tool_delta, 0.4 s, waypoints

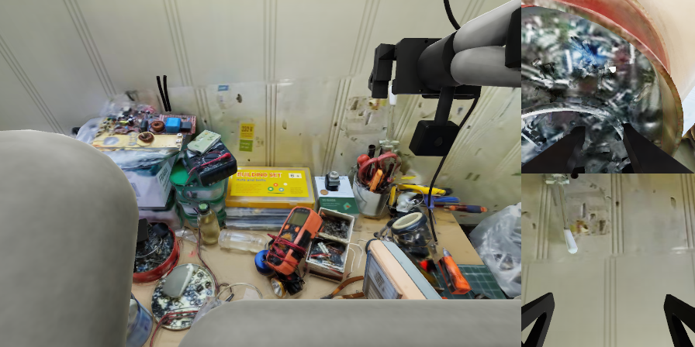R 219 191 383, 1 62 79, -100 -1 2, 89. L -346 656 348, -2 100 4, -95 -1 -31, 23. Base. Camera 681, -1 72 70, 100 1 0

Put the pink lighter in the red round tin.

R500500500500500500499 L499501500500500500515 B500500500
